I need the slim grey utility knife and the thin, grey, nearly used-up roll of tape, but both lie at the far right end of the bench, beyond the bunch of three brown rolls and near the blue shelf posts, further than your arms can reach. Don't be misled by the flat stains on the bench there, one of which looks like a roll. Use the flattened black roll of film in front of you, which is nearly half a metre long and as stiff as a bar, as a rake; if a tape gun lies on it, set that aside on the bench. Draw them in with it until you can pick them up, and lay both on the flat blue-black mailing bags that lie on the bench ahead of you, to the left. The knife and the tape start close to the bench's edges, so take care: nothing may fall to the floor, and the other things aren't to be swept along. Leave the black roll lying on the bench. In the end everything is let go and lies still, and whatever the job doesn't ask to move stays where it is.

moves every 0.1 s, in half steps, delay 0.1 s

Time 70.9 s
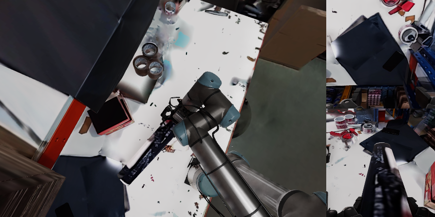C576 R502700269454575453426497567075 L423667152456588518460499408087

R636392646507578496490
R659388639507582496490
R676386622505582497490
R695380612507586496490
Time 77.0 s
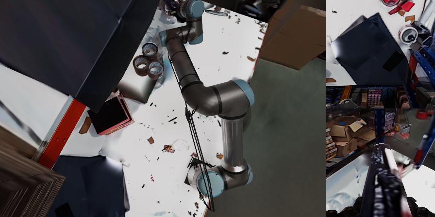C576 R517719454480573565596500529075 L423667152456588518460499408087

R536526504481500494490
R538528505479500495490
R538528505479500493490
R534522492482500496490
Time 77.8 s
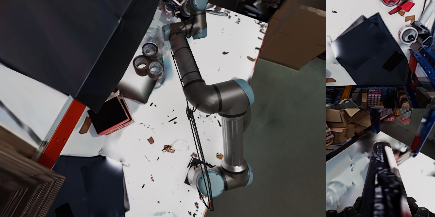C576 R524724453484582554596500529075 L423667152456588518460499408087

R518494451490500498490
R517494449490500498490
R517494453492500497490
R517492453492500497490
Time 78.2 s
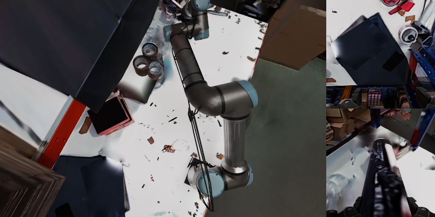C576 R526724448484584552596500529075 L423667152456588518460499408087

R517490453492500497490
R518488451490500498490
R518486451489500496490
R518484451489500496490
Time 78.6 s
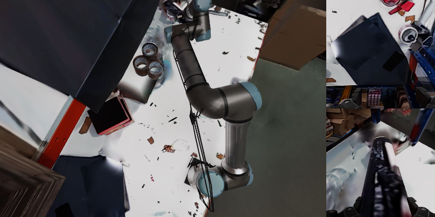C576 R527723443485586548596500529075 L423667152456588518460499408087

R518484451489500496490
R518484451489500496490
R516486456492500497490
R516482456492500497490
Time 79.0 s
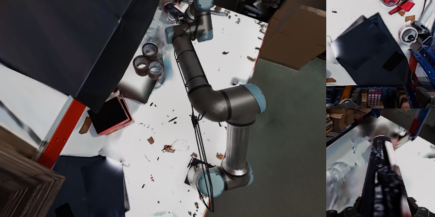C576 R529721437486588545596500529075 L423667152456588518460499408087

R515480459492500497490
R516476456490500498490
R516474456489500496490
R518474455489500496490
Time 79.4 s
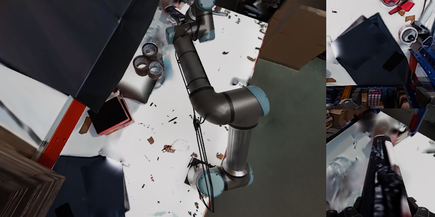C576 R530719432487590542596500529075 L423667152456588518460499408087

R517474453489500496490
R517474453489500496490
R515474459489500496490
R514476457490500498490
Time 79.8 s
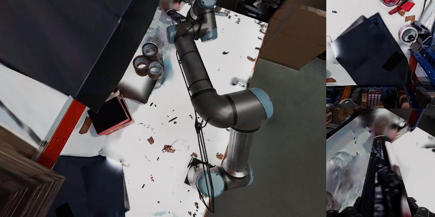C576 R532716427489592538596500529075 L423667152456588518460499408087

R516478456490500498490
R517480453492500497490
R517480453492500497490
R516480452492500497490
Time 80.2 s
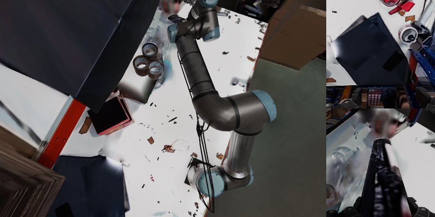C576 R533714423490593534596500529075 L423667152456588518460499408087

R518480451492500497490
R518480451492500497490
R516482456492500497490
R516486456493500499490
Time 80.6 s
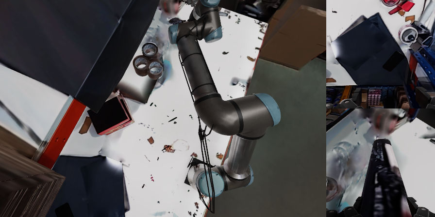C576 R535712417491594531596500529075 L423667152456588518460499408087

R515488454495500498490
R516488452
R517488449495500498490
R517488449
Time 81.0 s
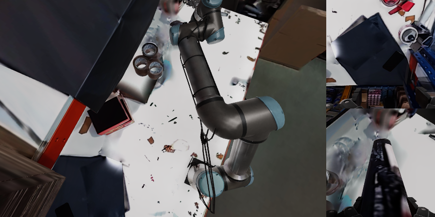C576 R537710412491595529596500529075 L423667152456588518460499408087

R519488448
R519490448495500498490
R517490453
R517490453
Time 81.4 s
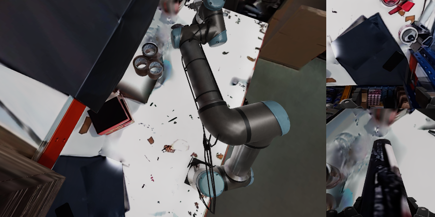C576 R538709407492596528596500529075 L423667152456588518460499408087

R517492453495500498490
R518490451
R517490449495500498490
R519490448
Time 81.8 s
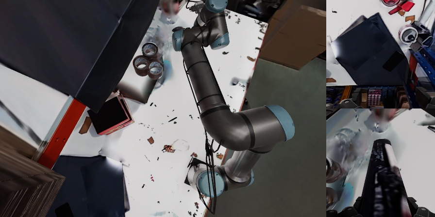C576 R540708402492596526596500529075 L423667152456588518460499408087

R519490448495500498490
R517490449
R517492453496500500490
R514482462
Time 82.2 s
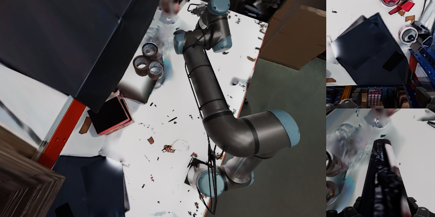C576 R542707396493597525596499529075 L423667152456588518460499408087

R512472470501500502490
R508462476
R507456479505500502490
R506452481508500503490
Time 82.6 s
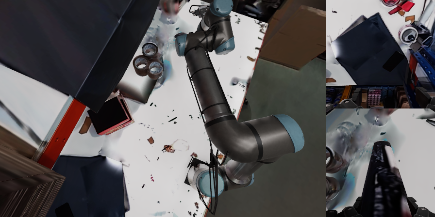C576 R543705393493597524596500529075 L423667152456588518460499408087

R505450484508500503490
R505450484508500503490
R504456487508500503490
R504468489
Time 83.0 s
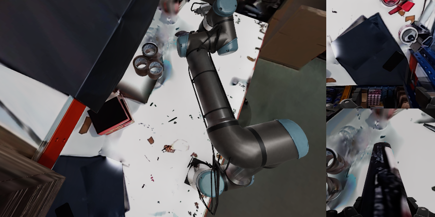C576 R543699391492596528596500529075 L423667152456588518460499408087

R503478492
R504488494
R502492495
R503496496
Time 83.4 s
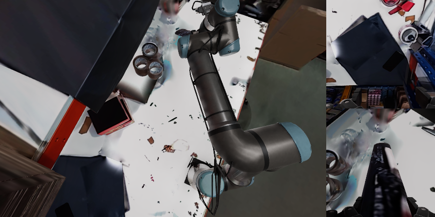C576 R544696390491595530596499529075 L423667152456588518460499408087

hold
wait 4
R512510528503506501490
R548530597512522501490
R605562682525544501490
